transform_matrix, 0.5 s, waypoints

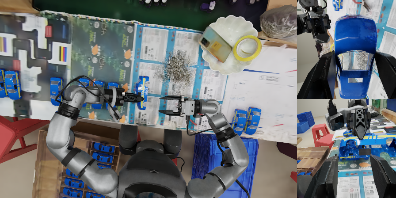R 231 -13 160, -8 99 -6, 99 7 -14, 39. L 241 73 135, -1 -93 -37, -8 37 -92, 48. Camera 363 53 804, -18 -2 -98, 12 -99 0
right matrix: 0.133 0.988 -0.082 0.231 0.069 0.073 0.995 -0.013 0.989 -0.138 -0.058 0.160; gripper: 0.039
left matrix: -0.997 -0.081 -0.014 0.241 -0.017 0.371 -0.928 0.073 0.081 -0.925 -0.371 0.135; gripper: 0.048

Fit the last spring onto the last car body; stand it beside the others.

right matrix: 0.125 0.987 -0.098 0.231 0.199 0.072 0.977 -0.035 0.972 -0.141 -0.187 0.179; gripper: 0.040
left matrix: -0.998 -0.059 -0.027 0.224 -0.021 0.686 -0.727 0.091 0.062 -0.725 -0.686 0.118; gripper: 0.004
